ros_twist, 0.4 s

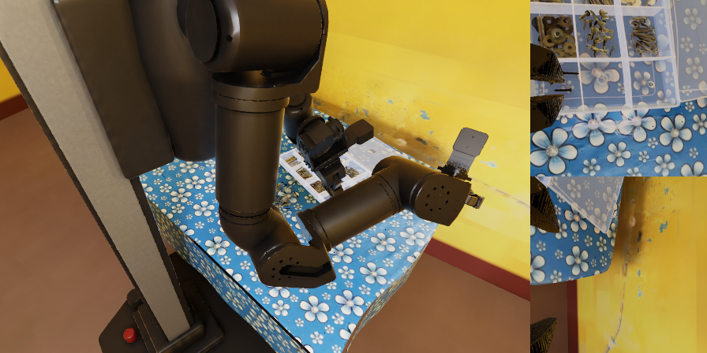R 488 -341 120, 78 21 -59, 28 -96 3, 92. L 308 -150 32, 34 -5 -94, -17 -99 0, 12. Camera -205 -534 697, 42 59 -69, 81 -58 0

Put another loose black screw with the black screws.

right_twist: {linear: {x: 0.000, y: 0.000, z: 0.000}, angular: {x: 0.00, y: 0.00, z: 0.00}}
right_gripper: {position: 0.092}
left_twist: {linear: {x: -0.034, y: 0.078, z: 0.047}, angular: {x: 0.10, y: 0.14, z: -0.34}}
left_gripper: {position: 0.011}
